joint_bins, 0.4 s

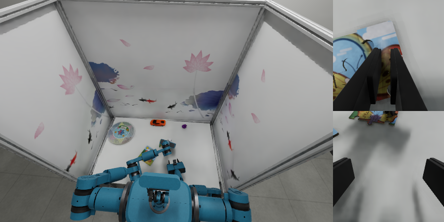R joints 115 -88 2 110 -24 -94 -109, 374 -73 59, 76 19 -63, 25 -97 1, 72. L joints -118 -114 153 -66 7 81 -51, 565 -28 22, 46 -13 -88, -28 -96 0, 9. Camera -83 -29 1294, 65 4 -76, 8 -100 1

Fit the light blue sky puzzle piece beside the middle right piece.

128 128 128 128 128 128 128 255 128 127 128 128 129 130 126 86
